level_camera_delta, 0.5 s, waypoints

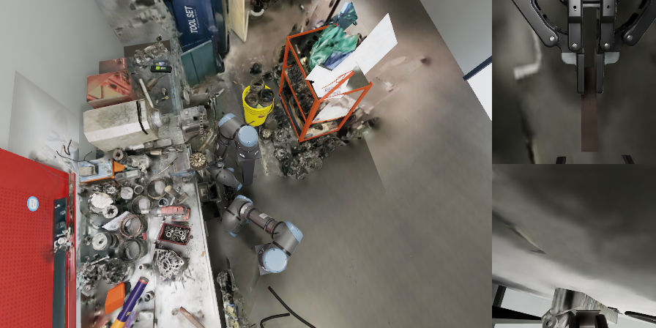R -168 2228 356, -5 39 -92, 97 22 5, 13. L -152 2163 291, -23 96 17, 97 22 4, 38. Camera 2312, 0 95 32, 100 0 0

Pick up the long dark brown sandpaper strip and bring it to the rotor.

R500500500500500500487 L486556518499501500494
